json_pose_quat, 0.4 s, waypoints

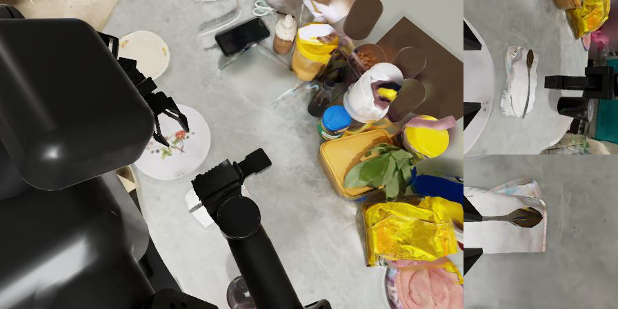R 201 -62 83, -1 -1 -100, -3 -100 1, 30. L 197 144 86, 7 -88 -46, -100 -8 0, 57. Camera 139 -203 978, 16 24 -96, 82 -57 0
{"right": {"position": [0.201, -0.062, 0.083], "rotation": [0.003, 1.000, -0.015, -0.003], "gripper": 0.030}, "left": {"position": [0.197, 0.144, 0.086], "rotation": [0.351, 0.628, -0.580, 0.382], "gripper": 0.057}}

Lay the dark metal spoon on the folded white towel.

{"right": {"position": [0.203, -0.085, 0.120], "rotation": [-0.002, 1.000, -0.014, 0.002]}, "left": {"rotation": [0.351, 0.628, -0.580, 0.383]}}
